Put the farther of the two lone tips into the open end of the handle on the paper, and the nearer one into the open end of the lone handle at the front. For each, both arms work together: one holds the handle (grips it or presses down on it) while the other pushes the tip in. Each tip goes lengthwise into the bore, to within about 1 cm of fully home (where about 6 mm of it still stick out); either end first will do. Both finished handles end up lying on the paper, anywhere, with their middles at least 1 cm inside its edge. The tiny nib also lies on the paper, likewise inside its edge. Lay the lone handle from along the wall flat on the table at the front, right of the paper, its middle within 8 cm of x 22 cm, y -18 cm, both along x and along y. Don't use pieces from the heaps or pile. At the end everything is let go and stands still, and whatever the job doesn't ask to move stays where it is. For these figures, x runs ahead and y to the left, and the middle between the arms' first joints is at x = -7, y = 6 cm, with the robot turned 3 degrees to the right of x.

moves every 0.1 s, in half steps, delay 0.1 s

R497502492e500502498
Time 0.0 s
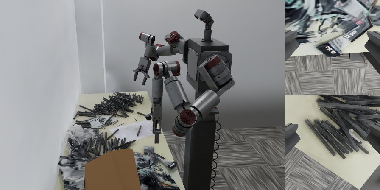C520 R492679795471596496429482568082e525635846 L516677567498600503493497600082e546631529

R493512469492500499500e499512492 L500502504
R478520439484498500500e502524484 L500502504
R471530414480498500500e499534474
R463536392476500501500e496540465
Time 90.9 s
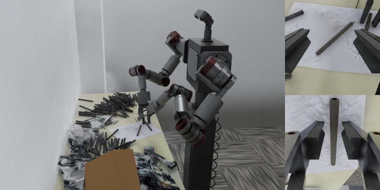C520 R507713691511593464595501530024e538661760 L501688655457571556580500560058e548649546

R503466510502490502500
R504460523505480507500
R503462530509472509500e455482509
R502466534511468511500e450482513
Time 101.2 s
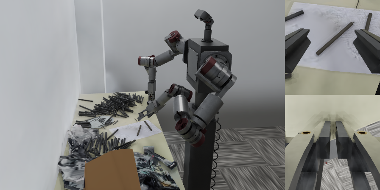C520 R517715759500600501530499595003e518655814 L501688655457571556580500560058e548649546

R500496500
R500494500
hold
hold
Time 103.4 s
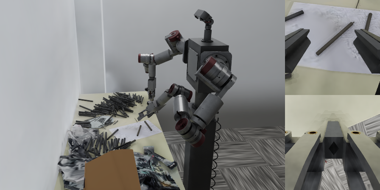C520 R518710760500600501530499595000e514651814 L501688655457571556580500560058e548649546

hold
R491500507500500500514
R484500514500500500508
R480500520502502500508
R478502520
R478502520
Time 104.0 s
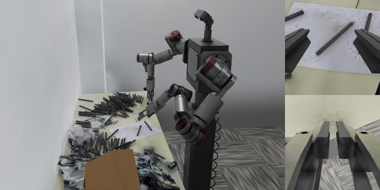C520 R514709763500600502531498595011e513650817 L501688655457571556580500560058e548649546

R482502518e497482530
R482502516500502502507e497484528
R480500518500502502507
R482500518
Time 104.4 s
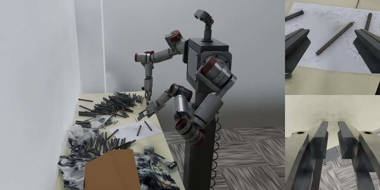C520 R510710766499600502531499595017e513647821 L501688655457571556580500560058e548649546

R484502514
R487502513
R487502513500500500507
R489500511500500500507
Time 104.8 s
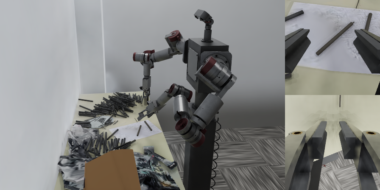C520 R507710769499600502531499595019e514646825 L501688655457571556580500560058e548649546

R491500509
R491502509
R491502509
R493500507
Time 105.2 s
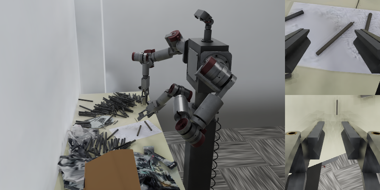C520 R505710771499600502531499595023e514645827 L501688655457571556580500560058e548649546

R493500505
R493500505
R495502506
R495502506
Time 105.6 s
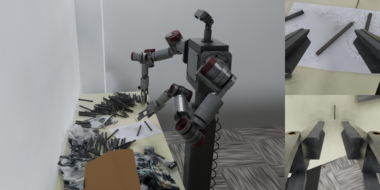C520 R504710772499600501531499595023e514644828 L501688655457571556580500560058e548649546

R496500504
R496500504
R496500504
R498502504
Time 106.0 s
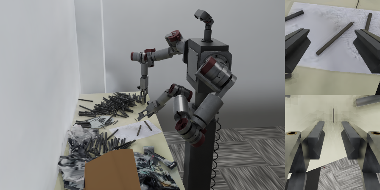C520 R503710773499600502531499595023e515644829 L501688655457571556580500560058e548649546

R498502504
R496500504
R496500504
R496500504e508506501
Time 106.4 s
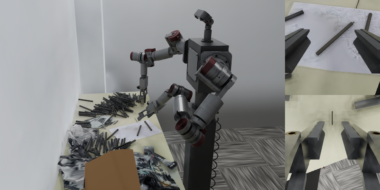C520 R502710773499600502531499595023e515644829 L501688655457571556580500560058e548649546

R498500504e508508501
R500502504
R498502504
hold
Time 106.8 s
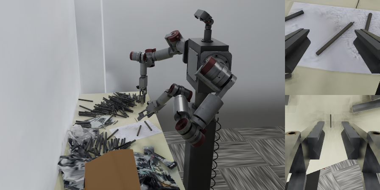C520 R501710774499600502531499595023e516644829 L501688655457571556580500560058e548649546

hold
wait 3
R500500500500504500500e502502500
R500500498498514500500e504504498
R500500498498524502500e506508497
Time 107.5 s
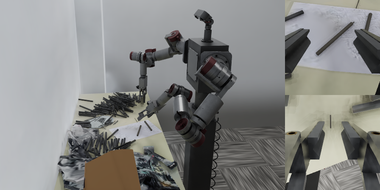C520 R501710774499600501535499594023e516645829 L501688655457571556580500560058e548649546

R500500498500536502500e507512493
R500500498500544500500e507514489
R502500496500550500500e511518487
R504500496498556502500e513520487
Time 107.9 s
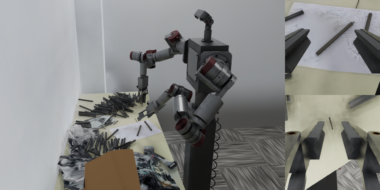C520 R501710774498600501564500577023e518648828 L501688655457571556580500560058e548649546

R506500497498560500500e517522490
R508502501498562498500e517522488
R508502501498562500500e517520488
R510502503500560498500e517520488
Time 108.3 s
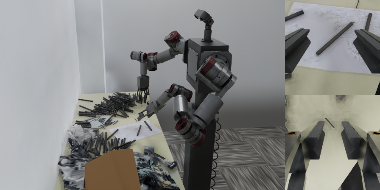C520 R502710774498600500592502539023e521652826 L501688655457571556580500560058e548649546

R510502503500556498500e515518488
R508502503500550498500e515516492
R508502503500540498500e513512493
R508502503500530498500e511510495
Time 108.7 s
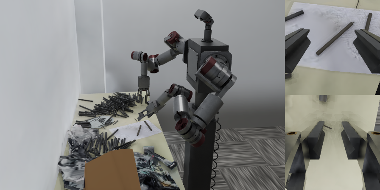C520 R503710775500600500600500503023e524655824 L501688655457571556580500560058e548649546

R506502503500518498500e508506499
R502502500500508500500e504504500
hold
hold
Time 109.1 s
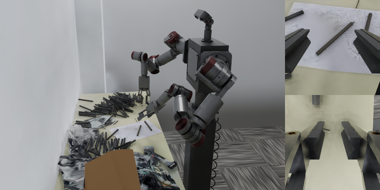C520 R504711775500600500600500495023e524655823 L501688655457571556580500560058e548649546

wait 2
R500498500500496500500e500498502
R496498498498486500500e496494504
R492498495500472502500e489490507
R491498493500460502500e483484506
R487498493500450502500e481480510
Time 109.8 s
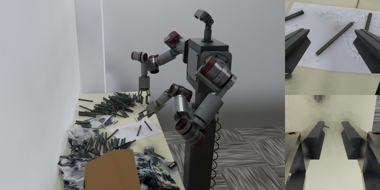C520 R503710774500600500599500515023e523654824 L501688655457571556580500560058e548649546

R486498495502444504500e479478512
R488498495502440504500e476474514
R488498495502438502500e476472514
R490498499502436500500e476470514
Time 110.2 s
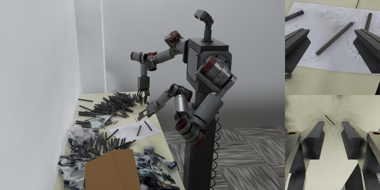C520 R501710772498600500582501557023e519649826 L501688655457571556580500560058e548649546

R492498501500438500500e478470516
R494498503500444498500e482470516
R495498506502450498500e483472512
R496498504502454498500e485476510
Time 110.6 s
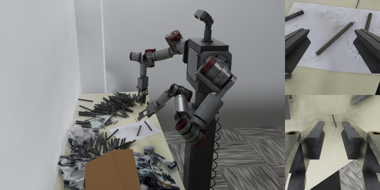C520 R500711773499600501550500586023e515644829 L501688655457571556580500560058e548649546

R496500504500462498500e489480511
R498500504500474500500e493484509
R500498504500486500500e497490506
R500498502500494500500e498496502
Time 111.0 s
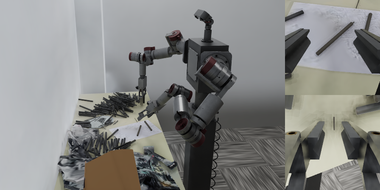C520 R500711773500600501531499595023e513641831 L501688655457571556580500560058e548649546

hold
hold
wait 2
R500506500e502502500
R498516502e504504502
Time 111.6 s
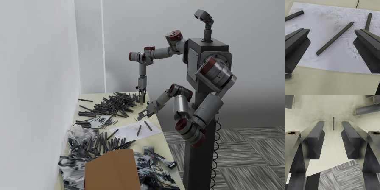C520 R500711773499600501531500595023e513640831 L501688655457571556580500560058e548649546

R498518502500498500500e506504503
R500508502e502502502
hold
hold
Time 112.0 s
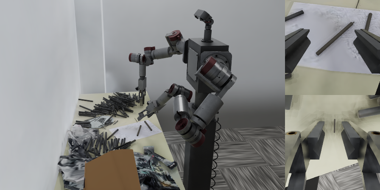C520 R500713773499600501530500595023e514641832 L501688655457571556580500560058e548649546

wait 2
R500502500500500500495
R500504500500500500495
R500504500500500498495
R500504502500500498495
R500504500500500500495e511518493
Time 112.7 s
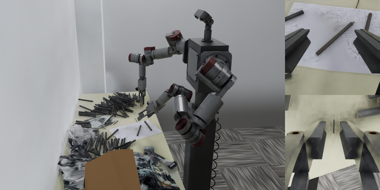C520 R500713773500600501530499595017e514641832 L501688655457571556580500560058e548649546

R500506500500500500495e513520493
R506508501
R504506500
R500504500
